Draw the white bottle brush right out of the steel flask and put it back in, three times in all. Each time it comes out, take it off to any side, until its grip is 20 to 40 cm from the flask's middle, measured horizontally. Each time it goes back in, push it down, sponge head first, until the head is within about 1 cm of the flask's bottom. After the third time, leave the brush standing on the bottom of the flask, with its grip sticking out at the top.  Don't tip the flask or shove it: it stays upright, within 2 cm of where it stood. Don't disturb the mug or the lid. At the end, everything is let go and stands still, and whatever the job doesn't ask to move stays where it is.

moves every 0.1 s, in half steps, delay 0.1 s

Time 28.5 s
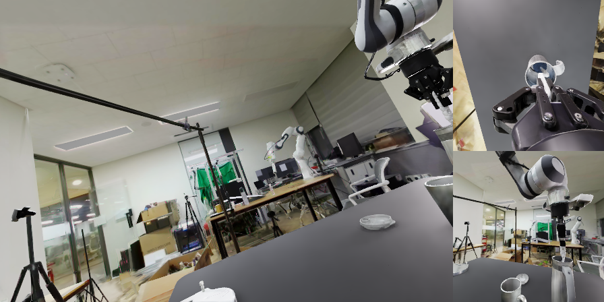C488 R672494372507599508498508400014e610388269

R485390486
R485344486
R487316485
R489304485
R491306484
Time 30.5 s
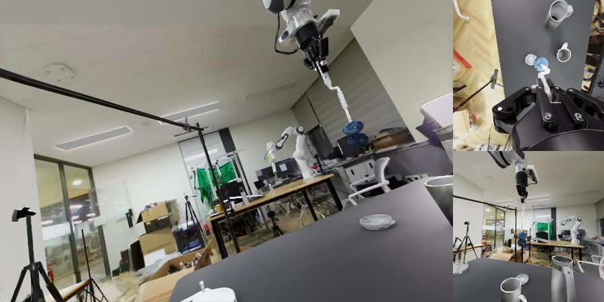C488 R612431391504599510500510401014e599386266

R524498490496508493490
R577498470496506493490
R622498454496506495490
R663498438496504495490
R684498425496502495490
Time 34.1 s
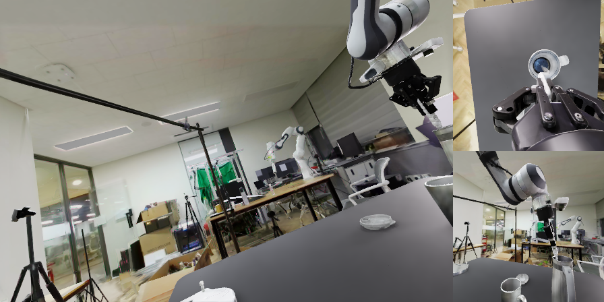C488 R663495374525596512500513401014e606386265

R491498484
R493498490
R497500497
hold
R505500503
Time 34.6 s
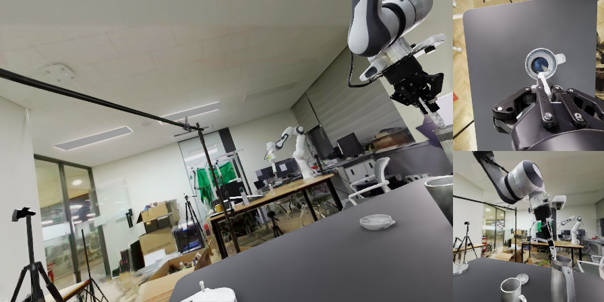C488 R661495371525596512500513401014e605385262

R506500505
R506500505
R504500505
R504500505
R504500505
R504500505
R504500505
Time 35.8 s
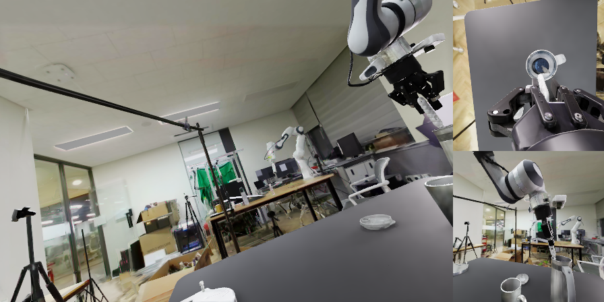C488 R662493373526596513499514401041e604384261

R471402482498500501540
R465386473499500502538
R461382468499500502529
R466412471497500503521
R472442475497500503512
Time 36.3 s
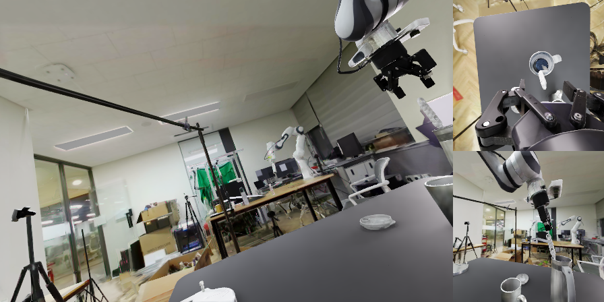C488 R659475371527595513499514401084e602383255

R478474482
R483494486
R486502488495498506500
R486502488
R487500491
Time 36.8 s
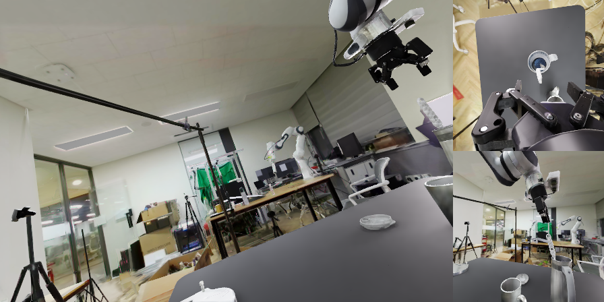C488 R657472370527596512499513401087e601382251

R490498495
R494496495
R501496496
R503496497
hold
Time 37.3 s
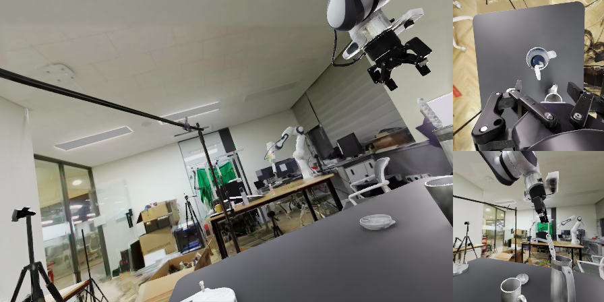C488 R656472369525596512500512401087e601382251

hold
hold
hold
hold
hold
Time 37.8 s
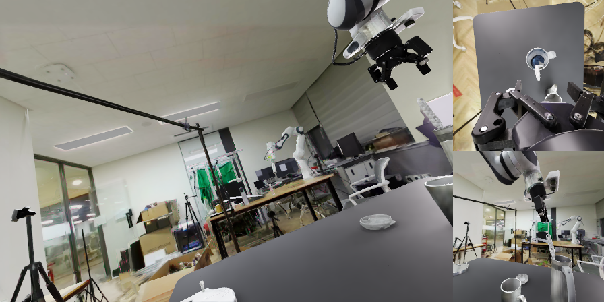C488 R656472369525596512500512401087e601382251

hold
hold
hold
hold
hold
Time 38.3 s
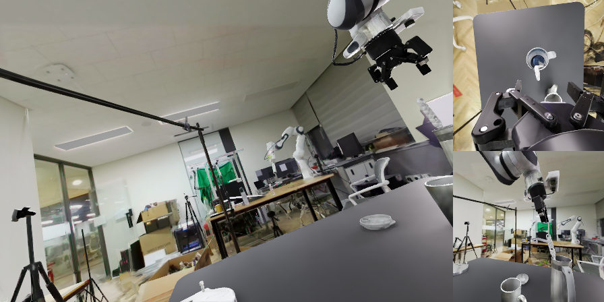C488 R656472369525596512500512401087e601382251

hold
hold
hold
hold
hold
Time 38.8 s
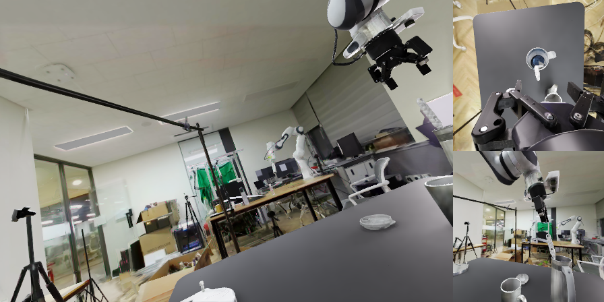C488 R656472369525596512500512401087e601382251

done
